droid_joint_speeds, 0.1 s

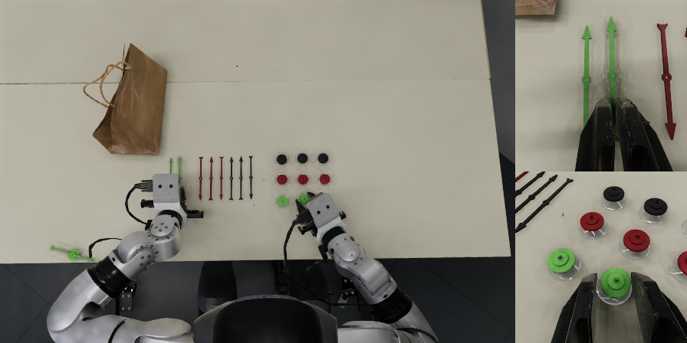R joints 3 -40 21 -38 40 40 -10, 238 -93 14, 71 40 -58, 49 -87 -1, 23. L joints -18 66 -33 -30 -95 28 54, 265 175 15, 64 0 -77, 0 -100 0, 3. Camera 149 7 860, 18 0 -98, -2 -100 0

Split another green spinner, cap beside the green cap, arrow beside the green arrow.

[-0.01, 0.00, -0.01, -0.01, 0.02, 0.03, -0.01, 1.00, -0.01, 0.00, -0.01, 0.00, 0.00, 0.00, 0.01, 1.00]
